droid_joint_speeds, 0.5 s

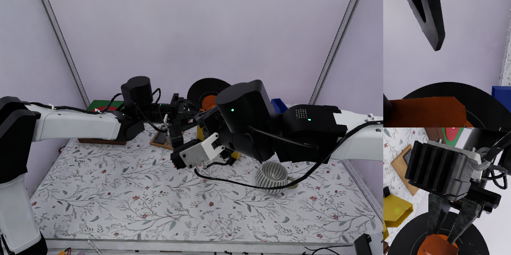R joints 74 86 81 -25 37 -87, 226 -16 326, 76 50 -42, 20 43 88, 45. L joints -40 105 71 34 56 90, 297 -23 296, -9 -100 0, -1 0 -100, 20. Camera -166 -6 654, 76 3 -65, 3 -100 -2

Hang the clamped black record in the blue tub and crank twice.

[-0.05, 0.06, 0.01, 0.07, -0.04, -0.03, 0.52, 0.00, 0.00, -0.01, 0.00, 0.00, 0.00, 1.00]
